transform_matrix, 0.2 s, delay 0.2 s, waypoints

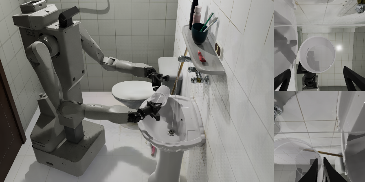R 798 -20 272, 58 81 4, 0 5 -100, 10. L 744 138 316, 65 -76 -1, 1 -1 100, 89. Camera 1199 -1404 1368, -32 76 -56, 92 38 0
right matrix: 0.814 -0.004 0.581 0.798 -0.581 0.047 0.813 -0.020 -0.030 -0.999 0.036 0.272; gripper: 0.010
left matrix: 0.764 0.005 0.645 0.744 0.645 -0.005 -0.764 0.138 -0.001 1.000 -0.007 0.316; gripper: 0.089

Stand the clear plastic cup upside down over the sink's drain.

right matrix: 0.812 -0.007 0.584 0.797 -0.582 0.057 0.811 -0.023 -0.039 -0.998 0.042 0.273; gripper: 0.003
left matrix: 0.763 0.003 0.647 0.745 0.647 -0.011 -0.763 0.136 0.005 1.000 -0.010 0.316
